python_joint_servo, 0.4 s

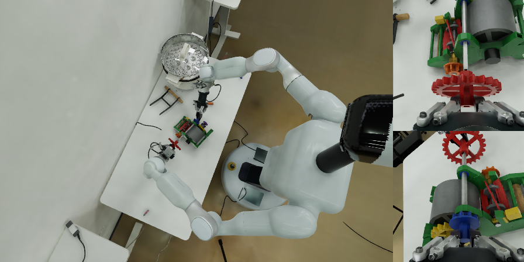R joints 13 54 -86 49 79 -13 -67, 518 -131 87, -12 79 -60, 78 -30 -55, 16. L joints 0 -63 38 -51 -3 -10 70, 602 81 88, -1 -53 -85, -91 36 -21, 19. Camera 390 213 1336, 9 -21 -97, -93 -37 0
right.servo_j([0.226, 0.937, -1.500, 0.850, 1.372, -0.231, -1.176])
right.gripper.move(0.016)
left.servo_j([0.005, -1.102, 0.671, -0.894, -0.046, -0.174, 1.218])
left.gripper.move(0.019)

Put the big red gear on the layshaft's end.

right.gripper.move(0.000)
left.servo_j([0.010, -1.101, 0.671, -0.922, -0.044, -0.149, 1.209])
left.gripper.move(0.000)
